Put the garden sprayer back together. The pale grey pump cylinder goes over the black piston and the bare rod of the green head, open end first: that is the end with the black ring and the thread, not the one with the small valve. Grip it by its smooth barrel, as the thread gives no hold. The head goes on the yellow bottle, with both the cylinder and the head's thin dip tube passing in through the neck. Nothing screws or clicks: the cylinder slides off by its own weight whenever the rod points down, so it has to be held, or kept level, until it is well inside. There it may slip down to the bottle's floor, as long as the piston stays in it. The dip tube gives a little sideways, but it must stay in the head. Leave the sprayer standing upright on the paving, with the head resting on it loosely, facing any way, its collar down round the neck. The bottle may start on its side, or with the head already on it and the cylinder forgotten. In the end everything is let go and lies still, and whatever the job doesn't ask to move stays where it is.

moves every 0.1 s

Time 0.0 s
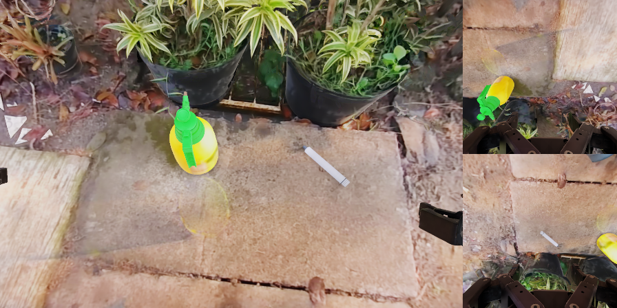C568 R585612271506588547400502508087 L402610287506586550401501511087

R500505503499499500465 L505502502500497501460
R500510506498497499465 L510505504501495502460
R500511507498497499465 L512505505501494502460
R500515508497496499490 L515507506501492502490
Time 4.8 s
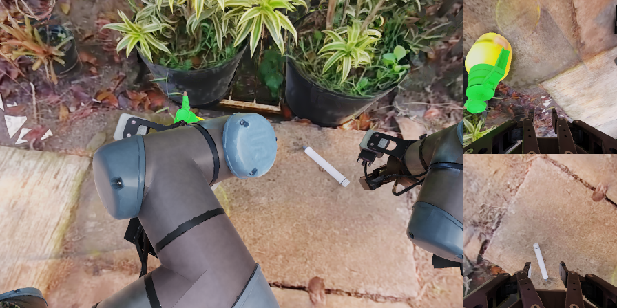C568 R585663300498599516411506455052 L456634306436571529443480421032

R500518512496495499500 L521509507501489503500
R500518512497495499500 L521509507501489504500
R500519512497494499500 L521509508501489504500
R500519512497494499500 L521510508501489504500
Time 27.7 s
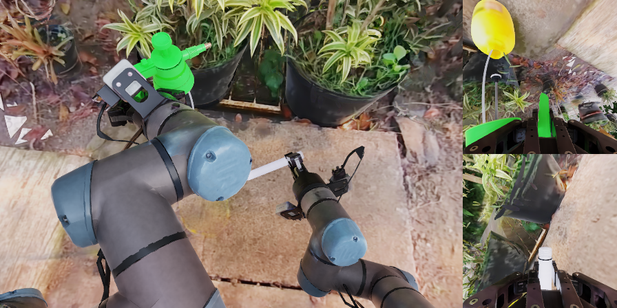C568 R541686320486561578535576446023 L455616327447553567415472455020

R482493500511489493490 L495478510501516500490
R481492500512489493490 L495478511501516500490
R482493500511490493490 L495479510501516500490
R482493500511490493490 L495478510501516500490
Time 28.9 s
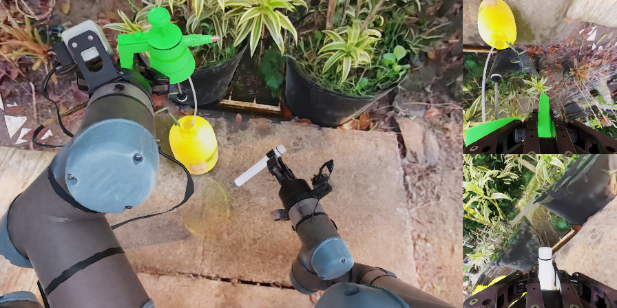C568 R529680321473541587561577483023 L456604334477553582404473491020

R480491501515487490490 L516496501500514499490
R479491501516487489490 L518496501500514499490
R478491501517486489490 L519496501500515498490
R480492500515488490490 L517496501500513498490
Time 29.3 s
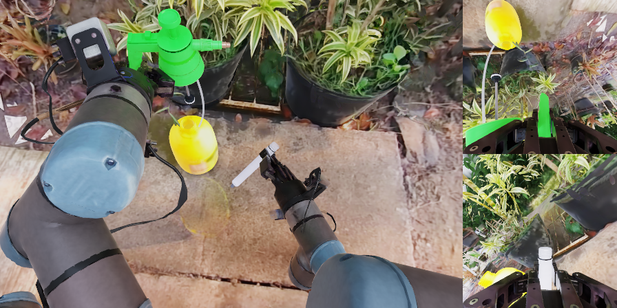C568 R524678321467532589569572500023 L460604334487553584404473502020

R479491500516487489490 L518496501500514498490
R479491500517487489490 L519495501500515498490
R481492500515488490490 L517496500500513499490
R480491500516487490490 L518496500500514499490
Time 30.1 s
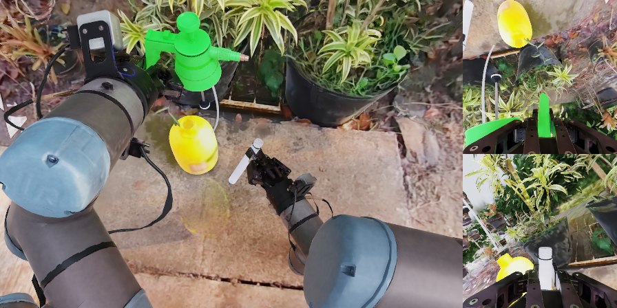C568 R515674322453516587577555532023 L469602335508554584406475525020

R482492501515488490490 L517497501500514499490
R481492500516488490490 L518497501500514498490
R481492500516488490490 L518496501500514498490
R482492500515488490490 L517496501500513499490
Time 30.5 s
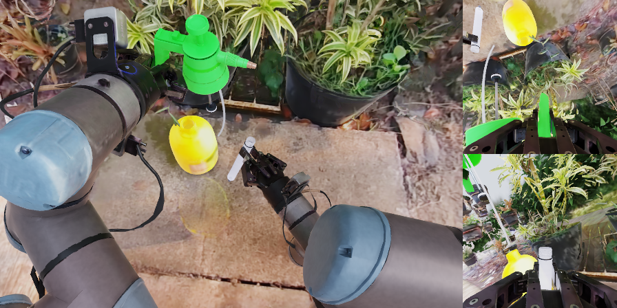C568 R511672322446511584578544544023 L472602335517554582409476535020

R482492500514489490490 L517496501500513499490
R483493500514489491490 L516496500501512499490
R484493500513490491490 L515496500501512499490
R485494500512490492490 L514496500501511499490
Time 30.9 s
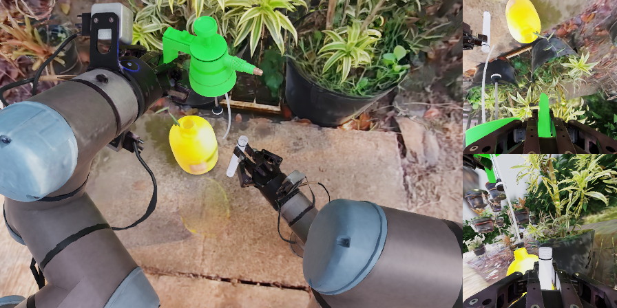C568 R506670323439506579576530557023 L477601335527554580414477545020

R486494500511491493490 L513496500500510499490
R486495499510492493490 L512497500500509499490
R487495499509493494490 L511497500500508499490
R488496499508493494490 L510497500500507499490
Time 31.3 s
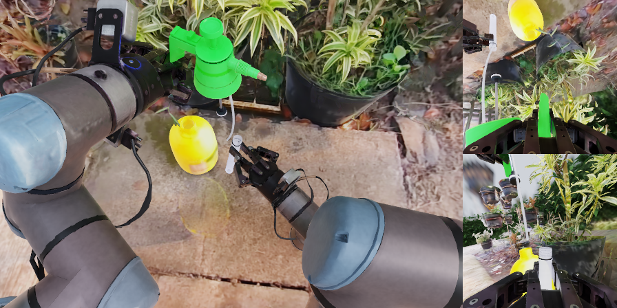C568 R503669323434503575574521564023 L480600335533554577417477552020

R490496499507494495490 L509497500500507499490
R491497500507494495490 L508497501500506499490
R492498500506495496490 L507498500500505499490
R493498500505496497490 L506498500500505499490
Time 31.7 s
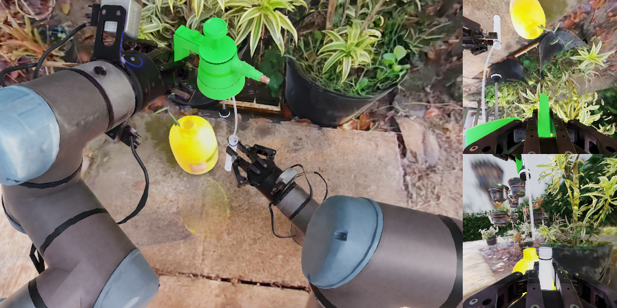C568 R501668323430502572571514569023 L482600335538554575420478556020

R493498500505496497490 L505498500500504499490
R493498499504496497490 L505498500500504499490
R494498499504497497490 L505498500500504499490
R494498499504497498490 L504498500500503499490
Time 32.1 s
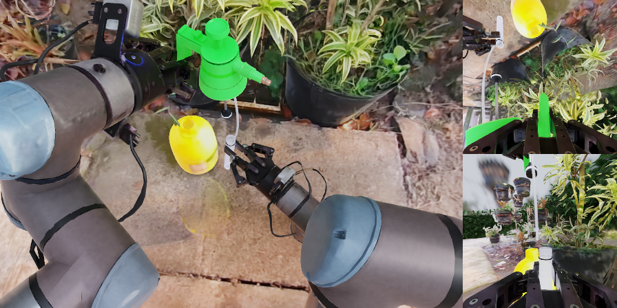C568 R500668323428501570569509571023 L483600335540554574422478559020

R495498500503497498490 L504498500500503499490
R495498500503497498490 L504498500500503499490
R495498500503497498490 L504498500500503500490
R495499500503497498490 L504498500501503500490
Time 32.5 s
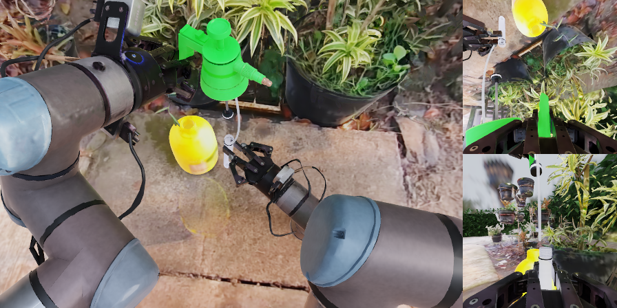C568 R499667323427500568568506573023 L484600335542554573423479561020

R495499499503497498490 L504498500501503500490
R495499499503497498490 L504498500501503499490
R495499499503497498490 L504498500500503499490
R495499500503497498490 L504498500500503499490
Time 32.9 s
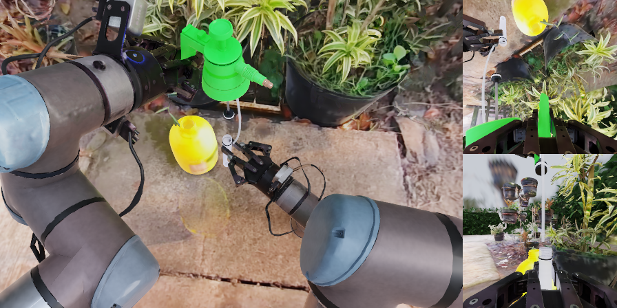C568 R498667323425500567567504574023 L485600335544554572425478562020

R495499500503498498490 L503498500
R496499500502498498490 L503498500
R497500500 L502498500
R498500499
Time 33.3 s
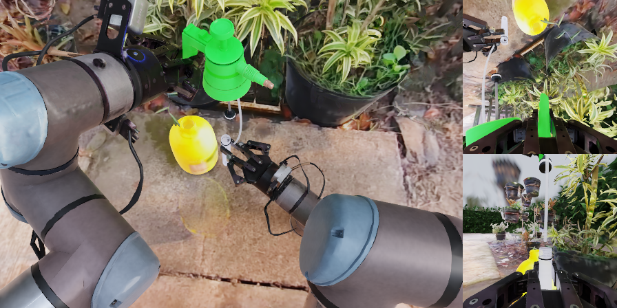C568 R497667323424500565565501576023 L485599335546554571426479564020

hold
hold
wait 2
R503493498
R507488497501498500490
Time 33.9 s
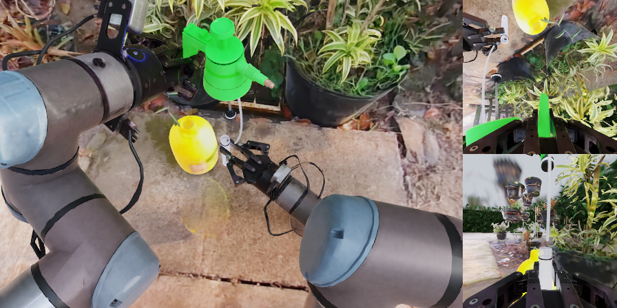C568 R497666323424500565565500576023 L486599335546553571426479564020

R509475497
R510464498
R508455499
R505449499
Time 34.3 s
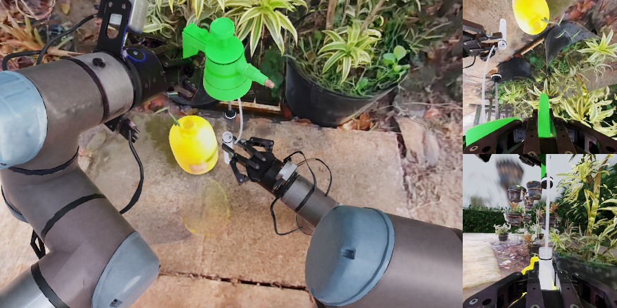C568 R499659322423500563563500577023 L486599335546553571426479564020

R506446498
R506445496
R507444496
R506444496
